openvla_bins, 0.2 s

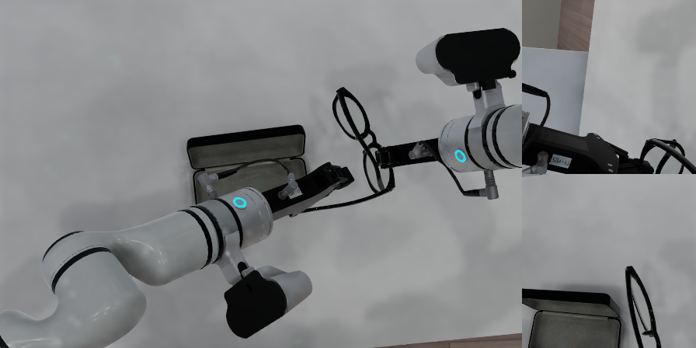R 153 -21 802, -39 6 92, 91 -15 39, 3. L 94 4 752, 72 -25 64, -50 46 74, 0. Camera 924, 0 -27 -96

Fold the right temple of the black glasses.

128 128 128 128 128 128 0 134 149 118 128 128 128 0
